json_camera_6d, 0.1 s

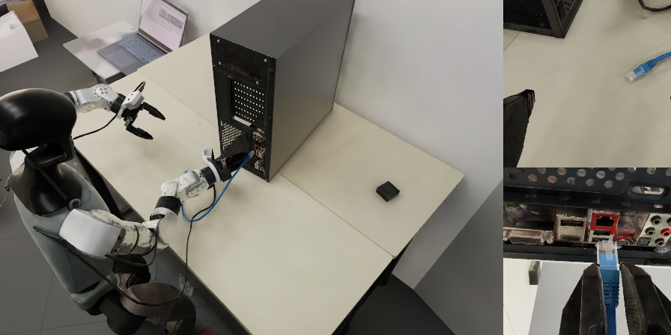R -17 -26 1059, 85 -44 29, -12 -70 -71, 11. L -286 -120 1129, 84 49 24, -30 78 -54, 75. Camera 905, 0 -66 -75
{"right": {"position": [-0.017, -0.026, 1.059], "rotation": [-0.514, -0.566, 0.644, -0.122, -0.695, -0.708], "gripper": 0.011}, "left": {"position": [-0.286, -0.120, 1.129], "rotation": [0.457, -0.384, -0.802, -0.297, 0.784, -0.544], "gripper": 0.075}}

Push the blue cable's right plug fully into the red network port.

{"right": {"position": [-0.016, -0.029, 1.060], "rotation": [-0.515, -0.567, 0.643, -0.123, -0.693, -0.710], "gripper": 0.000}, "left": {"position": [-0.286, -0.120, 1.129], "rotation": [0.458, -0.384, -0.802, -0.298, 0.783, -0.546], "gripper": 0.076}}
